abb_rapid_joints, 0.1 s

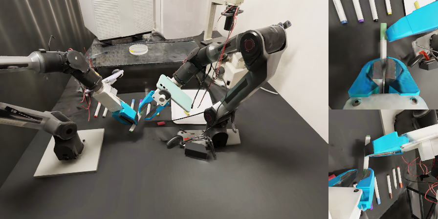R joints 28 66 -26 53 52 -40, 114 -1 63, -5 70 -72, 33 69 65, 27. L joints -45 51 -28 -30 50 120, 68 38 62, 2 -55 -83, -33 -79 52, 10. Camera -499 -22 569, 78 -8 -62, -11 -99 -1
T_ROB_R: MoveAbsJ [28.0,66.2,-25.8,53.4,52.4,-39.6], vmax, fine, tool0;
T_ROB_R: g_MoveTo 26.6;
T_ROB_L: MoveAbsJ [-44.5,50.8,-27.9,-29.5,50.2,120.3], vmax, fine, tool0;
T_ROB_L: g_MoveTo 9.7;

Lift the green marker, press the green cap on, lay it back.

T_ROB_R: MoveAbsJ [16.7,64.9,-35.1,40.5,65.9,-29.5], vmax, fine, tool0;
T_ROB_R: g_MoveTo 27.4;
T_ROB_L: MoveAbsJ [-42.4,54.2,-31.1,-26.0,52.0,119.1], vmax, fine, tool0;
T_ROB_L: g_MoveTo 0.0;
